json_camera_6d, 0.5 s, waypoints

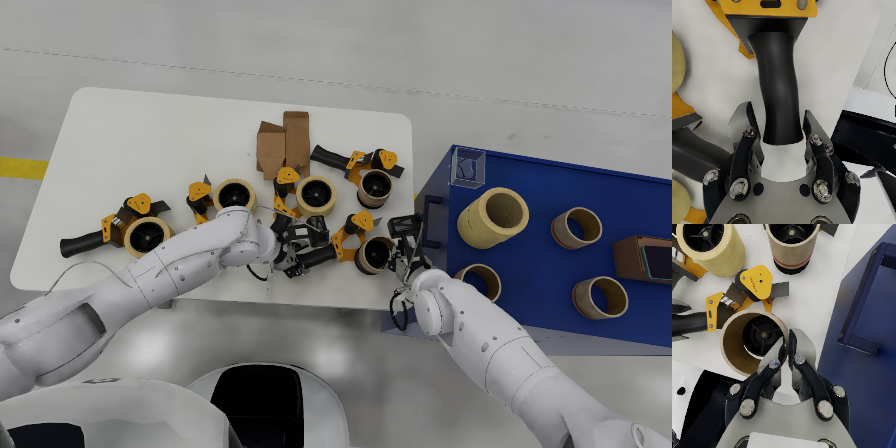R 144 62 863, -22 -35 91, 97 -16 17, 5. L -81 94 914, 45 29 84, 25 87 -44, 54. Camera 934, 8 -34 -94
{"right": {"position": [0.144, 0.062, 0.863], "rotation": [-0.090, -0.923, -0.374, 0.972, -0.164, 0.169], "gripper": 0.005}, "left": {"position": [-0.081, 0.094, 0.914], "rotation": [0.856, -0.406, -0.320, 0.247, 0.866, -0.436], "gripper": 0.054}}

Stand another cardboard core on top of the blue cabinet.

{"right": {"position": [0.143, 0.041, 0.830], "rotation": [-0.124, -0.955, -0.268, 0.972, -0.171, 0.162], "gripper": 0.000}, "left": {"position": [-0.081, 0.094, 0.914], "rotation": [0.856, -0.405, -0.320, 0.247, 0.866, -0.436], "gripper": 0.013}}
